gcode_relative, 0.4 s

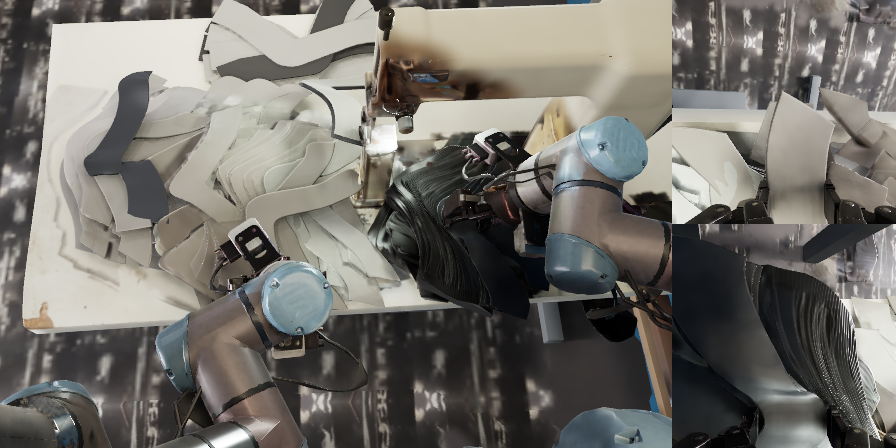R 438 -185 88, 10 36 -93, 3 93 37, 57. L 364 114 61, 36 17 -92, -8 99 15, 44. Camera 77 29 1011, 37 -2 -93, -4 -100 0

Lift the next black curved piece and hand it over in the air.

T1 G91 G1 X0.0 Y0.0 Z0.0 A0.0 B0.0 C0.0 S40.1
T2 G91 G1 X-4.7 Y50.2 Z50.3 A-3.7 B1.7 C3.8 S28.8
